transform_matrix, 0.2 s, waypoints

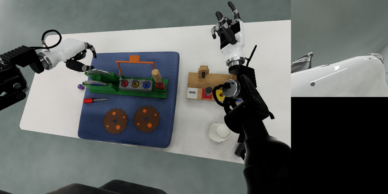R 637 -220 274, 59 40 70, 80 -35 -48, 96, tips -34 81 226, -22 195 195, -40 120 159, -60 125 150, -80 130 142. L 462 198 232, 1 -51 -86, 99 -10 7, 31, tips 36 122 223, 31 169 208, 41 123 159, 61 128 151, 82 135 145. Camera 228 -136 745, 22 23 -95, 14 -97 -20
right matrix: -0.050 0.803 0.594 0.637 -0.850 -0.347 0.397 -0.220 0.525 -0.485 0.700 0.274; gripper: 0.096; thumb: -0.034 0.081 0.226; index: -0.022 0.195 0.195; middle: -0.040 0.120 0.159; ring: -0.060 0.125 0.150; little: -0.080 0.130 0.142
left matrix: 0.123 0.992 0.009 0.462 0.855 -0.101 -0.508 0.198 -0.503 0.070 -0.861 0.232; gripper: 0.031; thumb: 0.036 0.122 0.223; index: 0.031 0.169 0.208; middle: 0.041 0.123 0.159; ring: 0.061 0.128 0.151; little: 0.082 0.135 0.145

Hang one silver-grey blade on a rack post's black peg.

left matrix: 0.105 0.994 0.010 0.452 0.858 -0.086 -0.507 0.208 -0.504 0.062 -0.862 0.230; gripper: 0.030; thumb: 0.036 0.123 0.223; index: 0.032 0.167 0.208
